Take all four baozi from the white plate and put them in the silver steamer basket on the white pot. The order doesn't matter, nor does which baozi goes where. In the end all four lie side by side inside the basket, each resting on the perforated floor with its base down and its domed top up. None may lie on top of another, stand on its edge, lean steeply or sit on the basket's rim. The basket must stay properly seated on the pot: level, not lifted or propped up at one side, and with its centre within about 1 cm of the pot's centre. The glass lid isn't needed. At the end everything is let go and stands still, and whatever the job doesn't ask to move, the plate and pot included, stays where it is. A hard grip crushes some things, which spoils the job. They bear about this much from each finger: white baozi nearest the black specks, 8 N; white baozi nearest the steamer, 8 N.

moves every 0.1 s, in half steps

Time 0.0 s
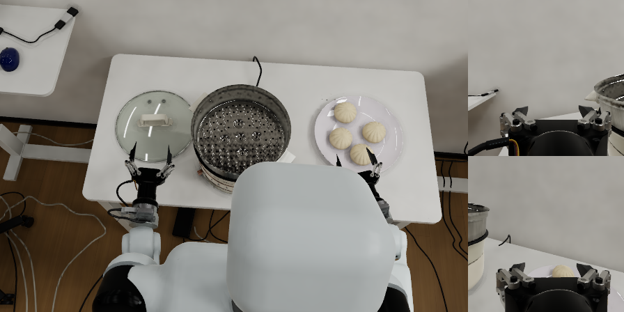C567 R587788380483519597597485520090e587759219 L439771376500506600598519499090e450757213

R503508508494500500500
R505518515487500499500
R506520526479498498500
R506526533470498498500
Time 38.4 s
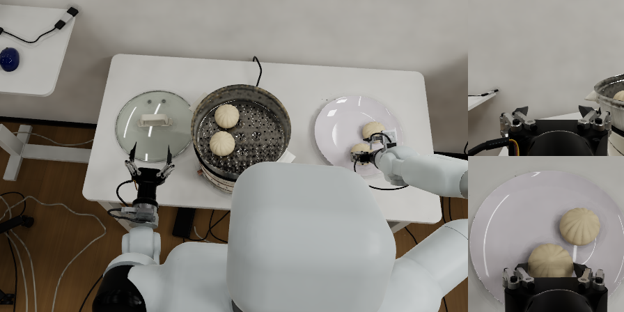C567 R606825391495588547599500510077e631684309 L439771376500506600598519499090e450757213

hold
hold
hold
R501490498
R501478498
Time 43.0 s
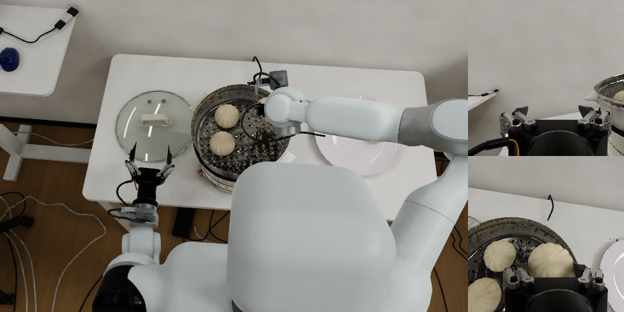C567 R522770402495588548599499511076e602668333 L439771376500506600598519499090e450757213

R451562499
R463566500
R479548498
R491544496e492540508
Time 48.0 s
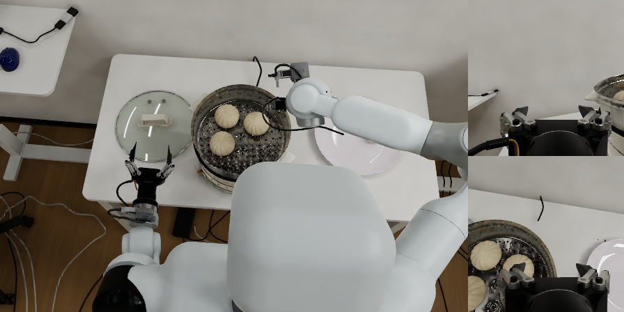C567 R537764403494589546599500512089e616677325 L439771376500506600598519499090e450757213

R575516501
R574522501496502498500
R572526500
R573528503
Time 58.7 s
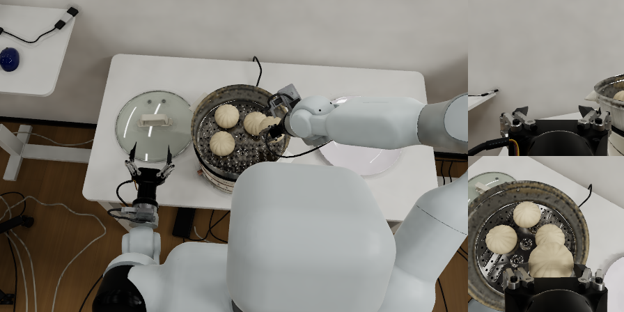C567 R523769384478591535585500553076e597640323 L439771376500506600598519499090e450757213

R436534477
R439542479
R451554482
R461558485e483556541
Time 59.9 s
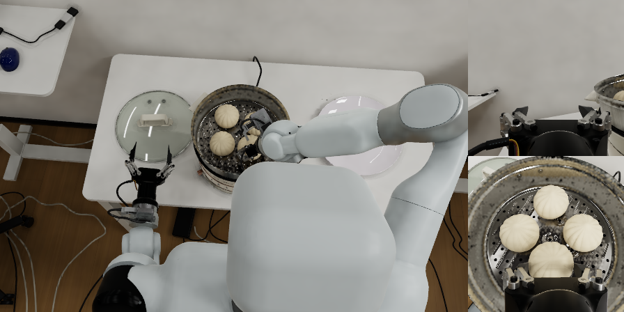C567 R510788379478592534584500554076e590657336 L439771376500506600598519499090e450757213

R498516504
R499514502
R500514500e511526505
R499516502e513528505
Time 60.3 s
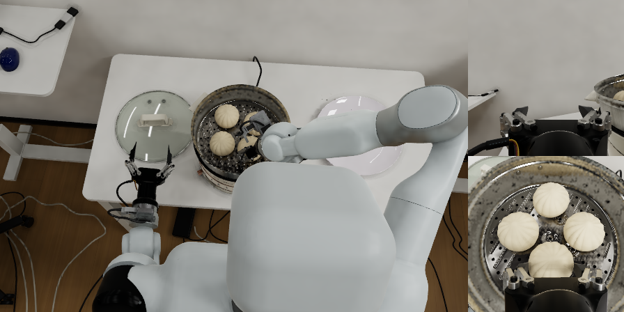C567 R510791379478591534584500554076e590660337 L439771376500506600598519499090e450757213

R499510502
R501504503
R500500504
R498500504
R498500504
hold
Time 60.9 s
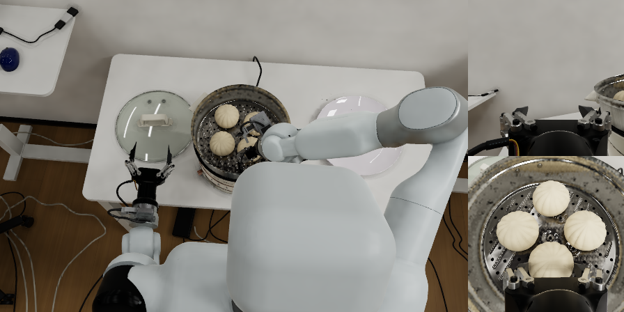C567 R510792379478591534584500554076e591662337 L439771376500506600598519499090e450757213

R499500502500500500514
R499500502500500500514
R500500500500500500511
hold
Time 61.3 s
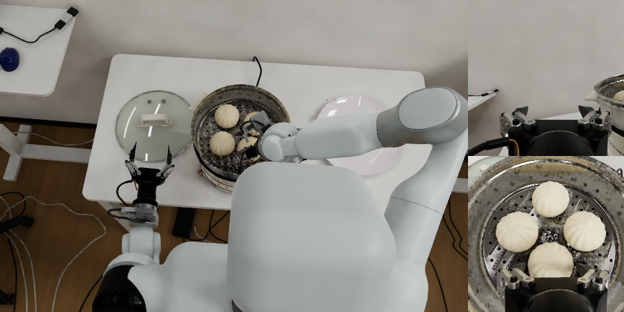C567 R510792380478591534584500554089e591662337 L439771376500506600598519499090e450757213

hold
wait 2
R500488500
R500478500
R499452502
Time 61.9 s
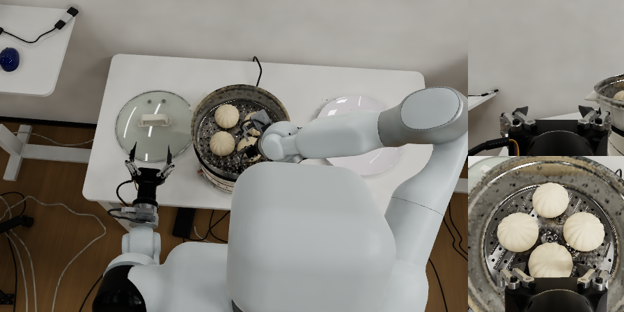C567 R510789379478592534584500554089e592660336 L439771376500506600598519499090e450757213

R499436502
R504414495e537462468
R510402487e548458459
R518406473
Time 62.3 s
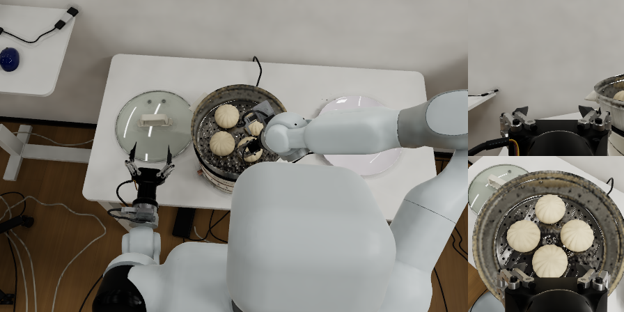C567 R512774376479592533584500554089e598653330 L439771376500506600598519499090e450757213

R526416465
R527436462
R522448468
R516466477
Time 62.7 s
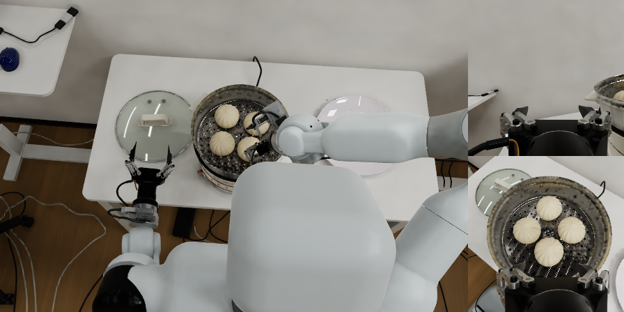C567 R516763369478592534584500554089e605646322 L439771376500506600598519499090e450757213

R511476485
R505488493
R501494498
hold
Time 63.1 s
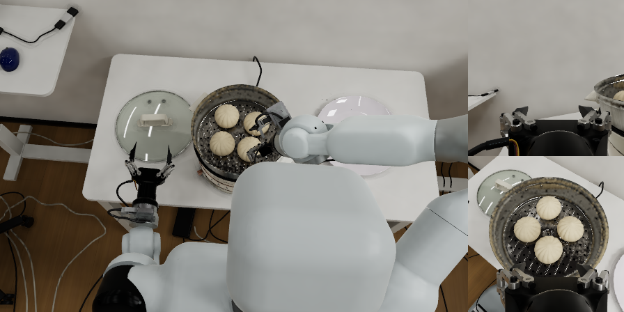C567 R517761368478591534584500553089e607645319 L439771376500506600598519499090e450757213

hold
hold
hold
hold
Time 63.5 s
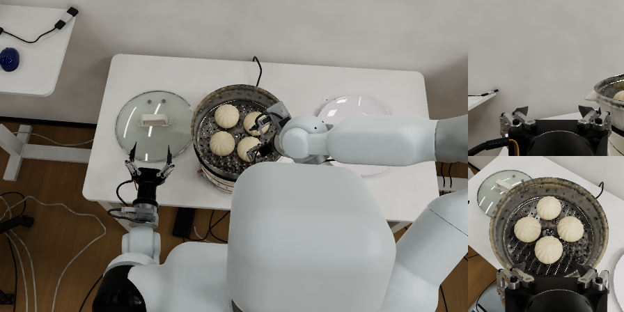C567 R517760368478591534584500554089e607645319 L439771376500506600598519499090e450757213

hold
hold
hold
hold
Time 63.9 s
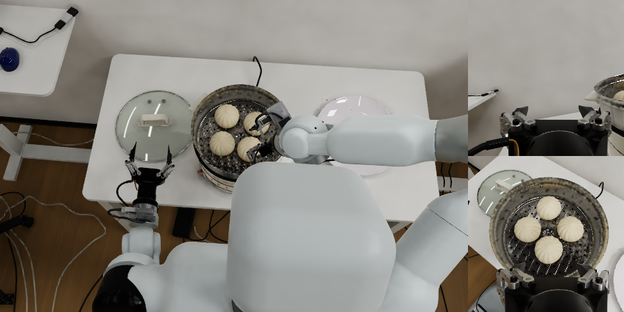C567 R517760368478591534584500554089e607645319 L439771376500506600598519499090e450757213

hold
hold
hold
hold
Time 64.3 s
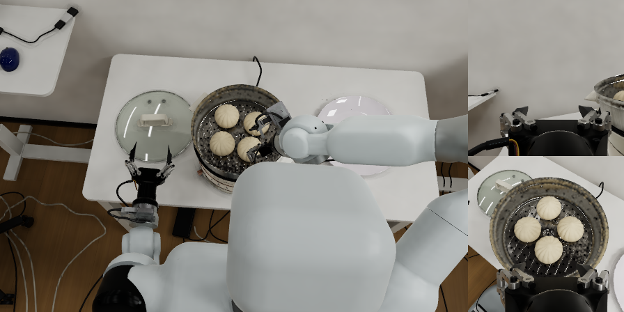C567 R517760368478591534584500554089e607645319 L439771376500506600598519499090e450757213

done
